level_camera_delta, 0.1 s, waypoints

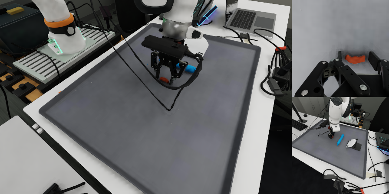R 58 399 416, -15 97 -20, -82 -1 57, 61. Camera 412, -3 77 63, 100 4 0

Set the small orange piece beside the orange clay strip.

R450450500503521498501
